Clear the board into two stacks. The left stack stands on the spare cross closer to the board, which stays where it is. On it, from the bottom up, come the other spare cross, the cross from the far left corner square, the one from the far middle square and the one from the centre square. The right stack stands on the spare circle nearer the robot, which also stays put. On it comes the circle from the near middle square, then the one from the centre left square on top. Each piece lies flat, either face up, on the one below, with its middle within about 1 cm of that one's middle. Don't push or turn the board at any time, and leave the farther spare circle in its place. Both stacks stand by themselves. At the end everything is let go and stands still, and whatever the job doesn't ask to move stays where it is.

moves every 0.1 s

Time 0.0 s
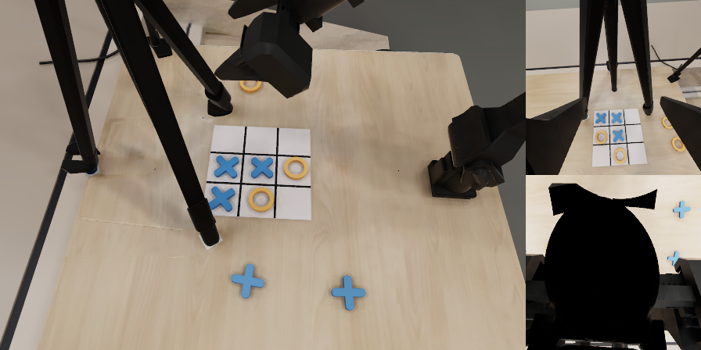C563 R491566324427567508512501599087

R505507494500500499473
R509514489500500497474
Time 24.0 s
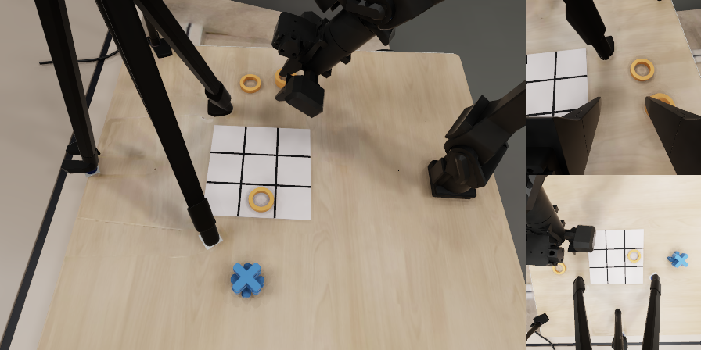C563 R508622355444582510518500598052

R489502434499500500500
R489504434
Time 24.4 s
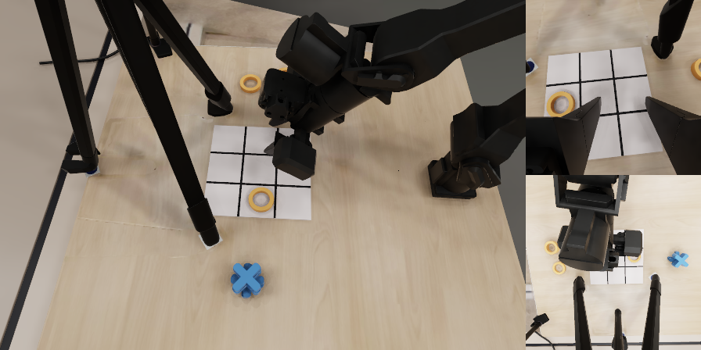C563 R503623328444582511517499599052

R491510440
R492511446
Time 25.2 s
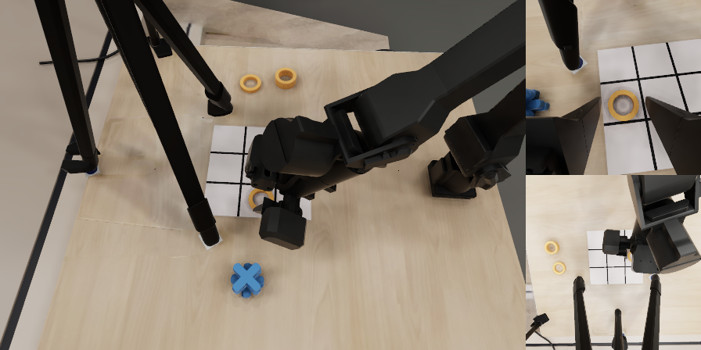C563 R499628308444582511518500598052

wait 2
R500506501
R500513501
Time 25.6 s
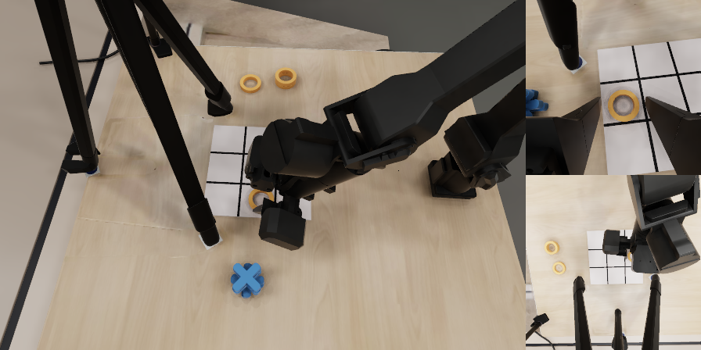C563 R499629308444582511518500598052

R500512501
R500507501
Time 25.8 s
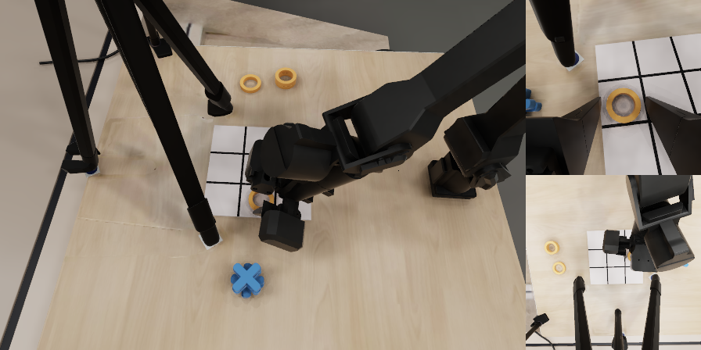C563 R499631308444582511518500598052

R500502500500500500460
R501500499500500500460
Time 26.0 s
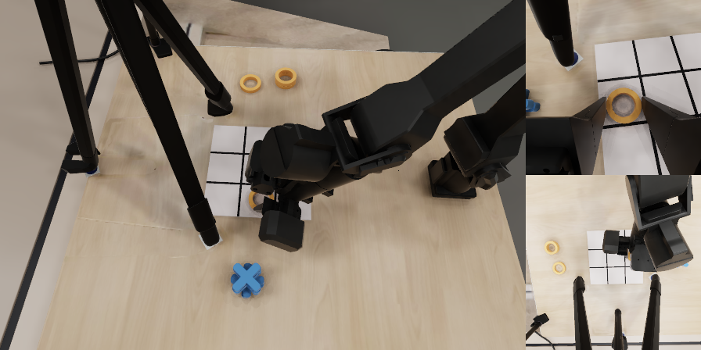C563 R499631308444582511518500598038

R500490502500500500461
R501481504500500500464
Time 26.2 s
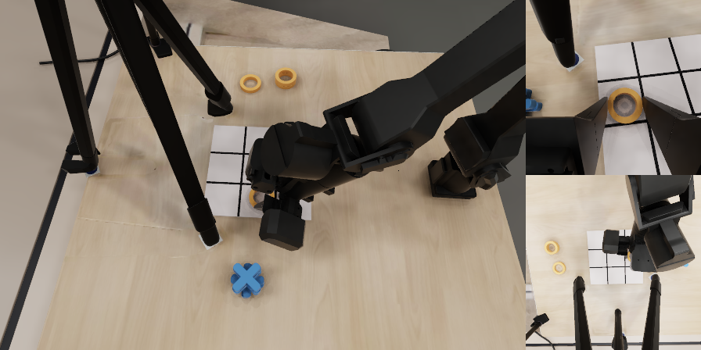C563 R499629309444582511519500598036

R504478524500500500464
R507480542500500500464
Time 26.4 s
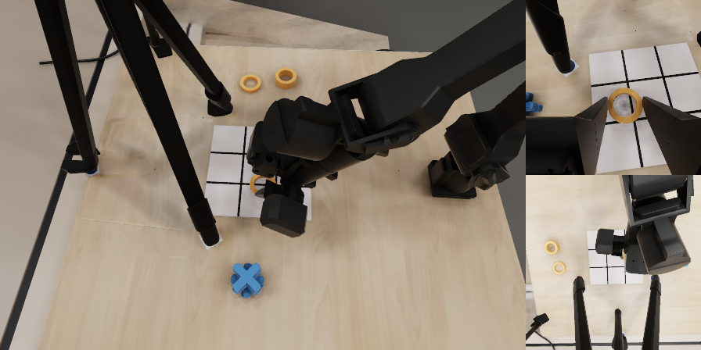C563 R500625314444582511519500598036

R510486557
R511491562501499500490
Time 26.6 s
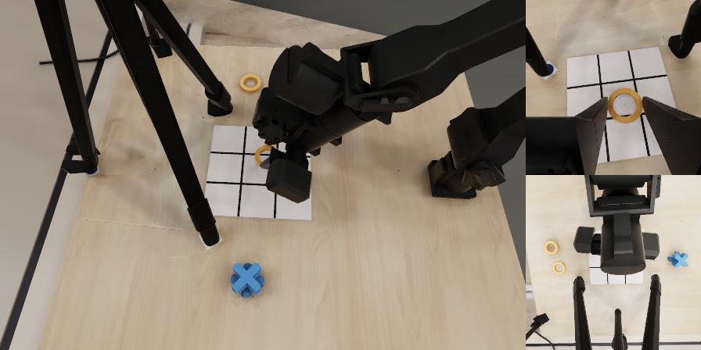C563 R502622326444582511519500598036

R512495565
R512497565501500500490
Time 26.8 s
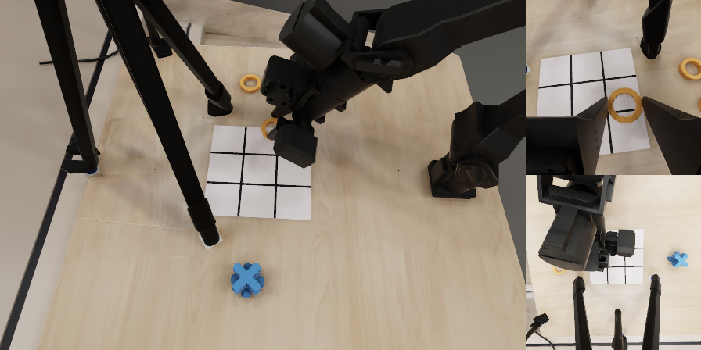C563 R505621339444582511519500598036

R511499566
R511501566501500500490
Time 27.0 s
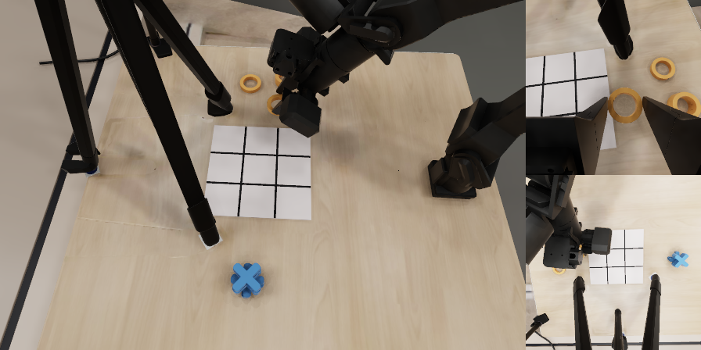C563 R507621352444582511520500598036

R511501561
R510501555
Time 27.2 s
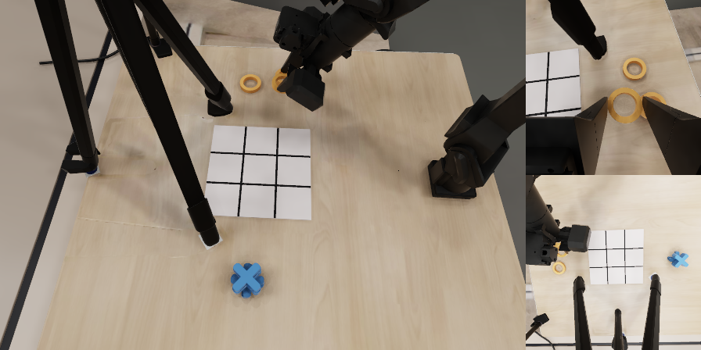C563 R510622364444582511519500598036

R507502540501499500490
R504501528
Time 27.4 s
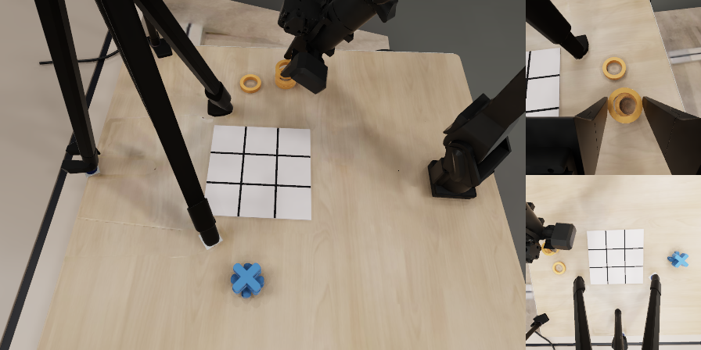C563 R511622371444582511519500598036

R501501512
R500500503
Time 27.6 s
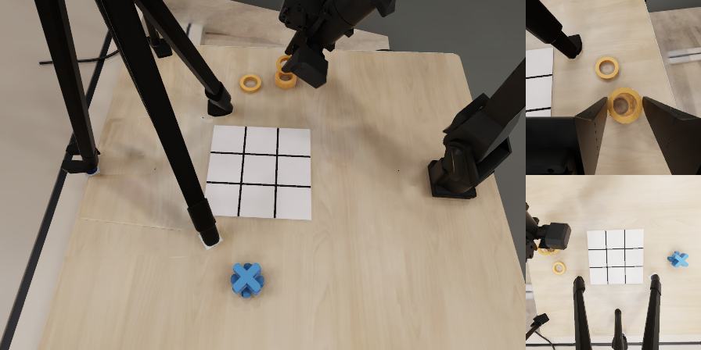C563 R511622373444582511519500598036

hold
hold
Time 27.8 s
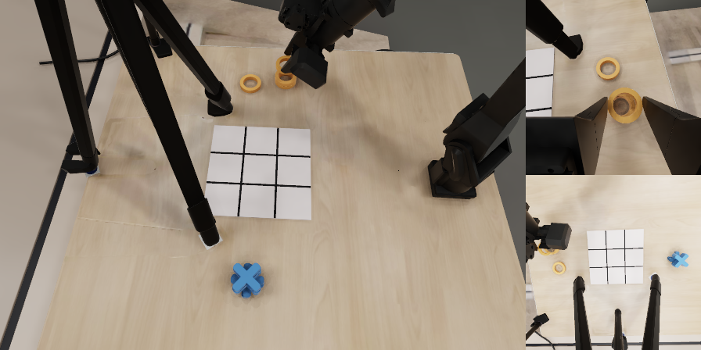C563 R511622373444582511519500598036

hold
R500507499
R500512500
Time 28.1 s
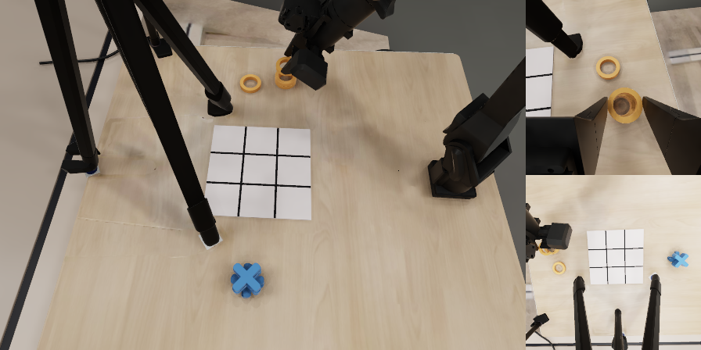C563 R511624373444582511519500598036

R500513499
R499510500
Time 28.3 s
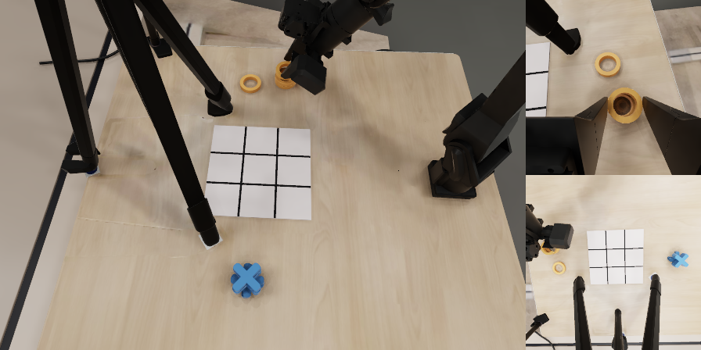C563 R511626373444582511518500598036

R499506500500500500516
R500503500500500500516
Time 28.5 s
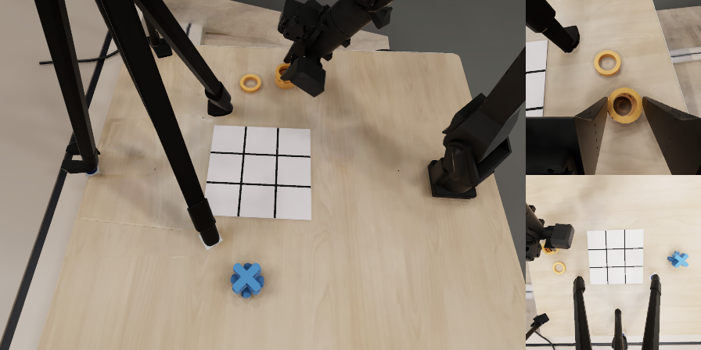C563 R511627373444582511518500598044

R500491500500500500515
R501481499
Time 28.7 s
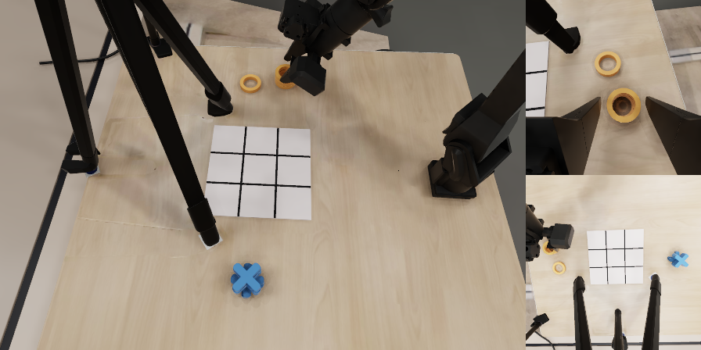C563 R511625373444582511518500598051

R505464499
R510453498
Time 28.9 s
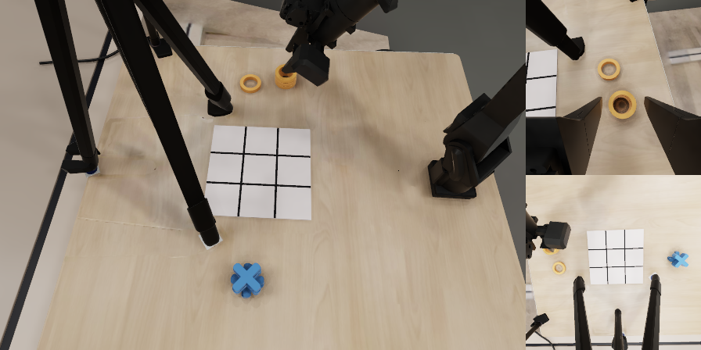C563 R512618373444582511519500598049

R515466498
R518486497
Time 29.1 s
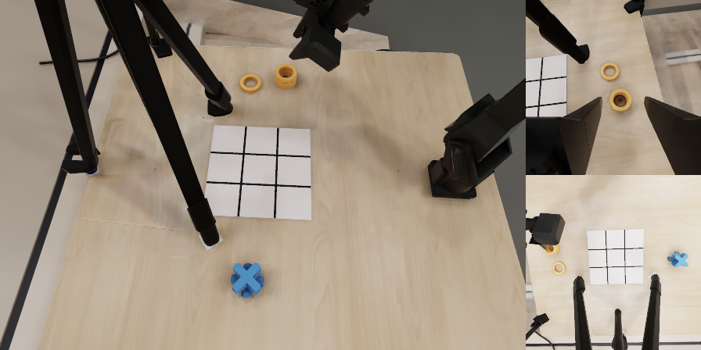C563 R515612372444582511519500598049

R512499498
R504499499
